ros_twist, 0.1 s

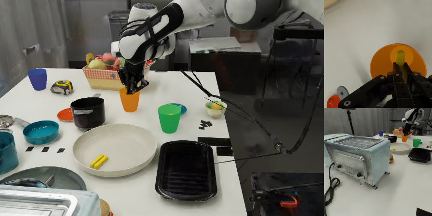R 577 -611 71, 20 -20 -96, -83 49 -27, 9. Camera 413 460 566, 4 -89 -46, -100 -4 0

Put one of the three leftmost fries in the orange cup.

twist: {linear: {x: 0.000, y: 0.000, z: 0.000}, angular: {x: 0.00, y: 0.00, z: 0.00}}
gripper: {position: 0.000}
